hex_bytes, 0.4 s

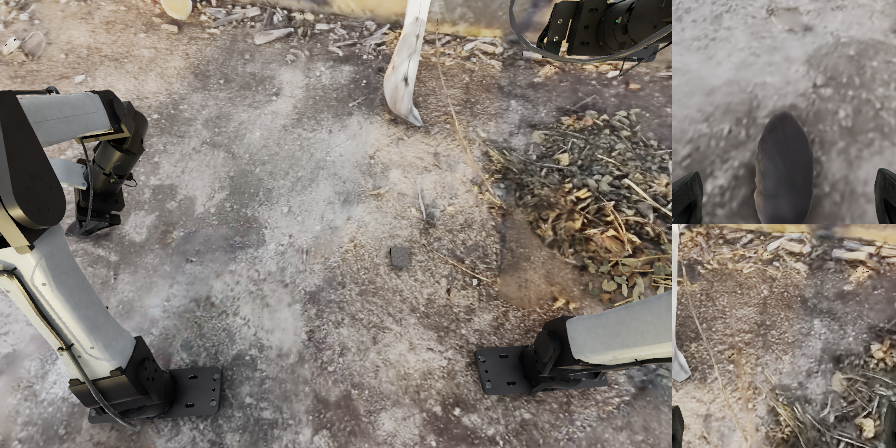R 365 325 482, 5 68 73, 100 0 -7, 98. L -483 551 312, -69 65 -32, -41 1 91, 84. Camera 617, 0 89 46, 100 1 0

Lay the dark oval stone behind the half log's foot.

8008008008008008000107B97FD8CD8067F97E0268
